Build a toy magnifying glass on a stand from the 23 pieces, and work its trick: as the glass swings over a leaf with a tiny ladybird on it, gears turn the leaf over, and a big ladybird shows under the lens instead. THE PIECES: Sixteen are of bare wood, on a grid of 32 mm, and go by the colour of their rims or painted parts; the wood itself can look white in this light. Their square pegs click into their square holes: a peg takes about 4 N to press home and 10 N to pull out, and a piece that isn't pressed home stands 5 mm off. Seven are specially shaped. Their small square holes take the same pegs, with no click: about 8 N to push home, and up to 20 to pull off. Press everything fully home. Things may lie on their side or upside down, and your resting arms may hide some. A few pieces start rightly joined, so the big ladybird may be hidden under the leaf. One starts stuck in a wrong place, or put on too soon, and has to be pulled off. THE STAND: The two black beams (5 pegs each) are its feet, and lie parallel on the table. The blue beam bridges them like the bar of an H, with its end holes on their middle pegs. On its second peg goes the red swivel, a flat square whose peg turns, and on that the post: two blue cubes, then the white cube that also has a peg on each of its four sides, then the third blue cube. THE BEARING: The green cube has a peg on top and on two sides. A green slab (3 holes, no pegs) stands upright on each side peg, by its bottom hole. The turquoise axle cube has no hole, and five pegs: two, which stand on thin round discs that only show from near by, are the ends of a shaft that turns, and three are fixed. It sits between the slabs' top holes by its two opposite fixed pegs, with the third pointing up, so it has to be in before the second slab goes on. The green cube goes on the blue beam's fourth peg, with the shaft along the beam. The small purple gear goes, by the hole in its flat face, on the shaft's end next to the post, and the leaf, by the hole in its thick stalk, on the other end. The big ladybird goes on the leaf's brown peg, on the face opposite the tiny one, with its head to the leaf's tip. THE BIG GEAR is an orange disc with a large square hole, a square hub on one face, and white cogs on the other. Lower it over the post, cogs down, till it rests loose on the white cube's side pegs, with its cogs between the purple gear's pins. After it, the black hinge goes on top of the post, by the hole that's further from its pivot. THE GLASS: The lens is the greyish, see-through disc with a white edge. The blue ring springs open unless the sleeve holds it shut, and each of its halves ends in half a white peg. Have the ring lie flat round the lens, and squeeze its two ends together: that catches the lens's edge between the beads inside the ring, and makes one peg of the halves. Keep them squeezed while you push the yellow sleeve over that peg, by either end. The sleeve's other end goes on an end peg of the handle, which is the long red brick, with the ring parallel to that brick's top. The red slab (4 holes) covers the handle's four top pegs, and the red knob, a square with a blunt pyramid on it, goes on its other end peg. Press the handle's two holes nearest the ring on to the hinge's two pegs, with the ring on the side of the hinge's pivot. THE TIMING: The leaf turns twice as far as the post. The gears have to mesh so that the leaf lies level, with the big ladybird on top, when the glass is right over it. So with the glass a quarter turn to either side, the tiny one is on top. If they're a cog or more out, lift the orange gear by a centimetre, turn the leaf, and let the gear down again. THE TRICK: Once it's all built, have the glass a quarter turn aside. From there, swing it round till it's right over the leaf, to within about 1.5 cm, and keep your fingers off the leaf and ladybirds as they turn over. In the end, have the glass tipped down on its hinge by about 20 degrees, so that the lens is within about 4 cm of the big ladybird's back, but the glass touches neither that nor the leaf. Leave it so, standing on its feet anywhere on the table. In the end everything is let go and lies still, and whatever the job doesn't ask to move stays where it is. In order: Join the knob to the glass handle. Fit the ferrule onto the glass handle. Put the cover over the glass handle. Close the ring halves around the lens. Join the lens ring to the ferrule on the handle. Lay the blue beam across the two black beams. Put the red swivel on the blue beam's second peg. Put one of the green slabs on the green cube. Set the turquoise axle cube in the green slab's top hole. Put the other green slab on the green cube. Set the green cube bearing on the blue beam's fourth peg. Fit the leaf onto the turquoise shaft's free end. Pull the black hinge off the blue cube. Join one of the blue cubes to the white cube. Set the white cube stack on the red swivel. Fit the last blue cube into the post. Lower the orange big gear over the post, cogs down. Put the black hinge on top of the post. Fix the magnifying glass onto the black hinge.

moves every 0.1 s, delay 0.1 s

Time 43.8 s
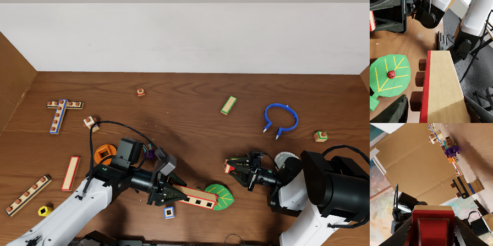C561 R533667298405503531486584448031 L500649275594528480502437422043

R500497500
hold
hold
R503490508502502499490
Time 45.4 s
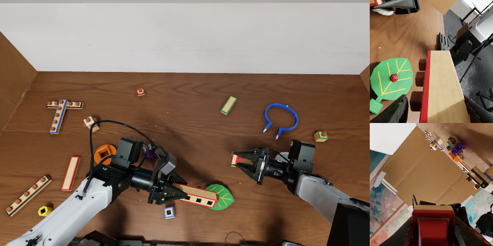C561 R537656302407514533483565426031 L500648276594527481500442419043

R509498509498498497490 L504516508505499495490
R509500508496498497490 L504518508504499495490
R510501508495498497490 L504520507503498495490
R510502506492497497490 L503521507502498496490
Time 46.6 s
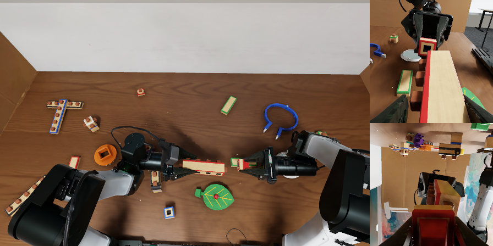C561 R541657296403523509492506400031 L508653296600506493493493400043

R489507499491499499490 L503505509500498498490
R491506500493500500490 L502501506
R495503498492501500490 L501501504497498500490
R498500500495501501490 L501503502496498500490
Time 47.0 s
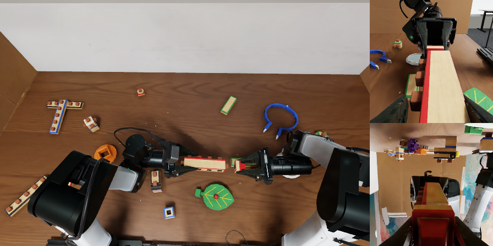C561 R539659295403524506494501400031 L509654298600504493493499400043

R498499501496501500490 L501503502497498500490
R498499501 L500503502496498501490
R498499501 L500503501496498501490
L500502501497498501490
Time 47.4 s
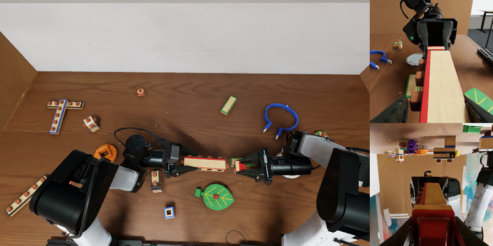C561 R539659295403525506494498400031 L509654298600503493493498400043

L500502501497498501490
L500502501497498501490
L500501501498498500490
L500501501498498500490
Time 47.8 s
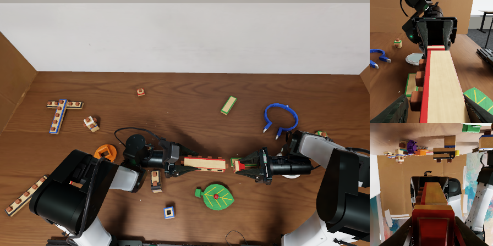C561 R538659295403525505494497400031 L509654298600503493493497400043

L500501501497498501490
L500503501496498501490
L500502501497498501490
hold
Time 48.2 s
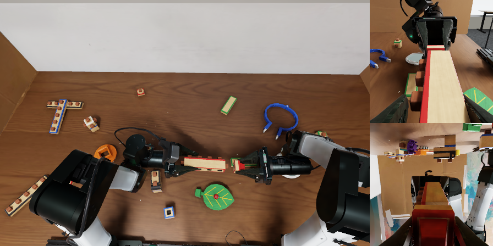C561 R538659295403525506493496400031 L509654298600504493493497400043

hold
R499498499
R497496499
R496494498
R496494497
R496496498
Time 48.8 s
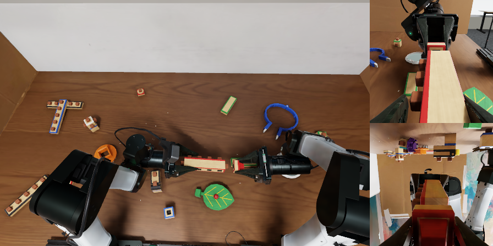C561 R537657295403525506494498400031 L509655298600504493493496400043

R495499499
R495500500
R496500499497501501490
R498500499497501501490
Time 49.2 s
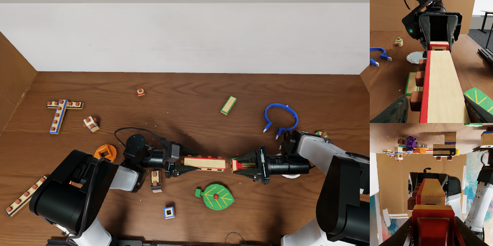C561 R536657295403525506494498400031 L509655299600504494494496400043

R498500499
hold
L500501498
hold
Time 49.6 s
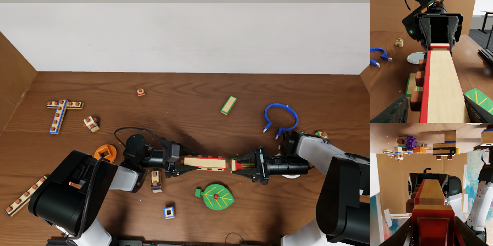C561 R535656295403525506493497400031 L509654299600504494494496400043

hold
hold
hold
L499502499
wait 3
R499500501
R498500501
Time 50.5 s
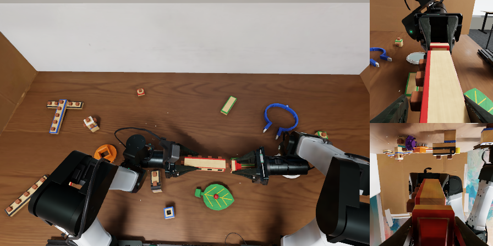C561 R535657295403524506493496400031 L509655298600504494494496400043

R498500501
hold
R498500501
R498500502
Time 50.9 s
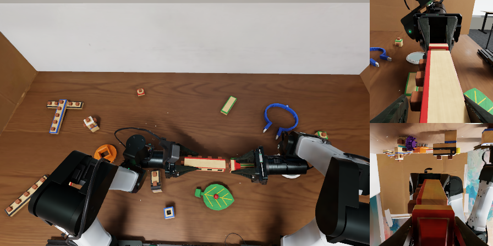C561 R535657295403524506493496400031 L509655298600504494494496400043

R498499501
R498499500
R498499500
hold
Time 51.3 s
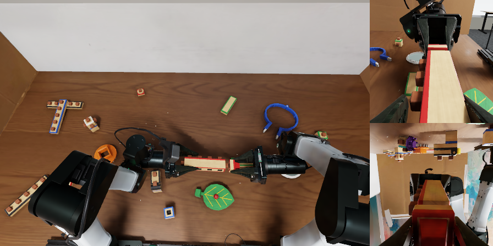C561 R534657296403525506493497400031 L509655298600504494494496400043

hold
hold
hold
R498499500500499501490
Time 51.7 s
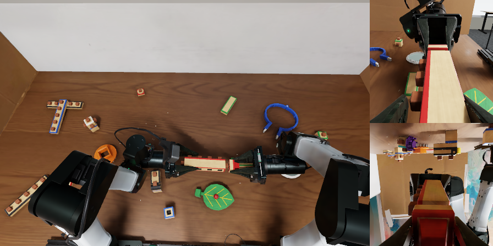C561 R534657296403524506493496400031 L509655298600504494494496400043

R495499500500498502490
R491499500500498503490 L503499499
R488498500500498503490 L506499497501501499490
R488497500499499504490 L508498497501502499490
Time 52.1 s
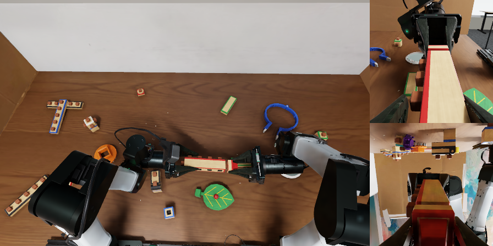C561 R532657295403524504495497400031 L509655298600504494494496400043

R488496497497499505490 L510497496501503499490
R488496496497498504490 L512497494501504499490
R487495496498498504490 L514497493501504499490
R487495496499498504490 L514497493501505499490
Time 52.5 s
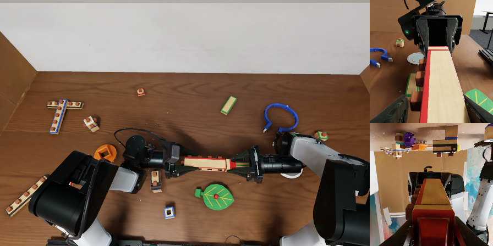C561 R531656296403522505494496400031 L509654298600504495495496400043

R488495495498498504490 L514497493501505499490
R491496496499498504490 L511498494501504500490
R493497497499498503490 L508498496501503500490
R496498498 L506498497
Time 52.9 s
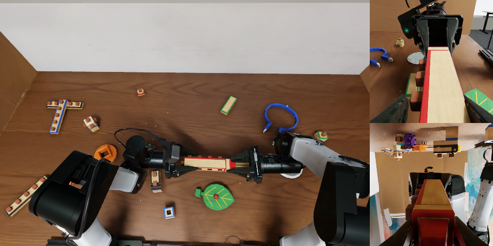C561 R531657296403523505494496400031 L509655298600504495495496400043

R496498498500499503490 L506498497
R498499500 L503499499500501500490
R501500502501500502490 L501500502
R502500503 L499500502
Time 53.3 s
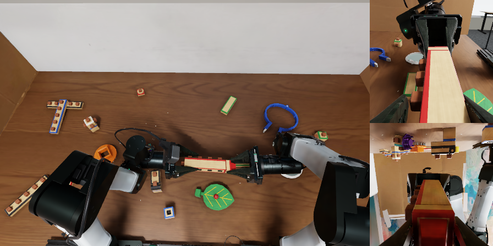C561 R531657295403524504495495400031 L509655298600504494494496400043

R502500503 L499500503
R502500504 L500500502
R501501504 L501500502
R501500504 L501500502
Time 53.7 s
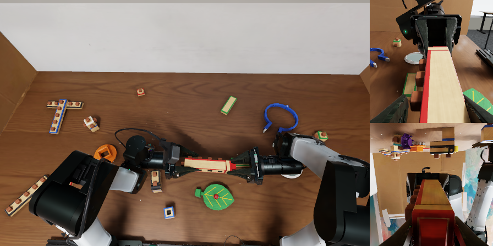C561 R531657295403523504495495400031 L509655297600504493493496400043

R501500504 L501500502
R501500504 L501500502
R501500504 L501500502
R501500504 L501500502
R501500504 L500500503
R501500504 L500499503
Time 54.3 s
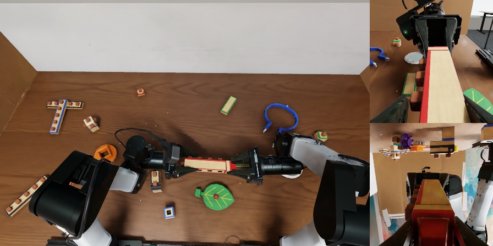C561 R531657295403523504495495400031 L509655297600504493493495400043

R501500504 L501499502
R501500504 L501499502
R501500504 L501499502
R501499504502500500526 L501499502
R501499504501500500526 L501499502
R501500504501500500522 L500499503
R501500504 L500498503
R501500504 L501498502
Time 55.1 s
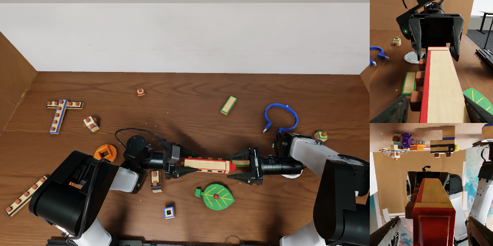C561 R531657295403522504495495400056 L509655297600504493494494400043

R502500504 L501498502
R502500504 L501498502
R501501504 L501498502
R502501504 L501498502
R502501504 L501498503
R502501504 L500498503
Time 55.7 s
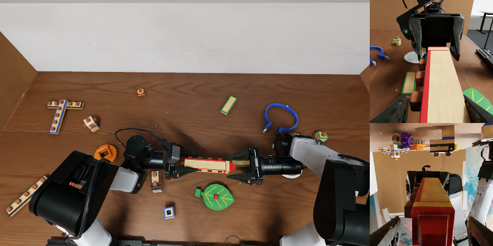C561 R531656295403522504495495400056 L509655297600504493494494400043

R502501504 L500499502
R502501504
R501501504
R501501503
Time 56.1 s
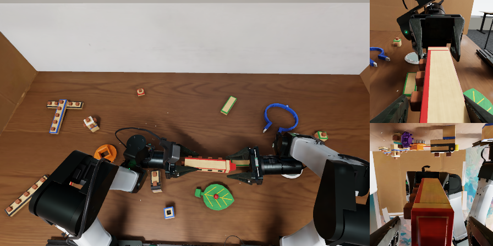C561 R531656295403522504495496400056 L509655298600504493494495400043

R501502502
R501502501
R500502501
hold
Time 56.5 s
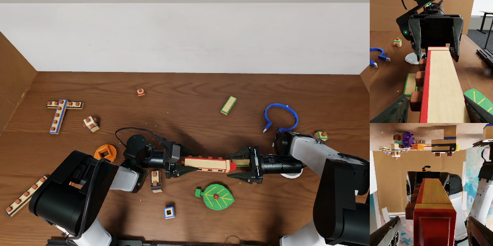C561 R531656296403522504495496400056 L509655298600504493494495400043

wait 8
R508499500500500497500
R516496500500501495500
R515497500501500496500
R515498500504499494500
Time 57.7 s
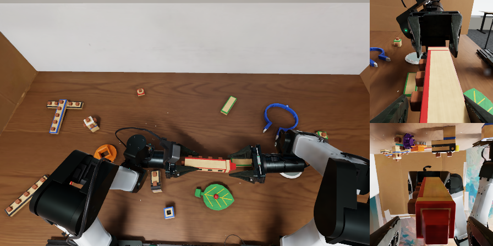C561 R534655296403524504494493400056 L509655298600504493494495400043

R514498498505498493500
R515497497504499493500
R514496497504499494500
R512494497505498494500
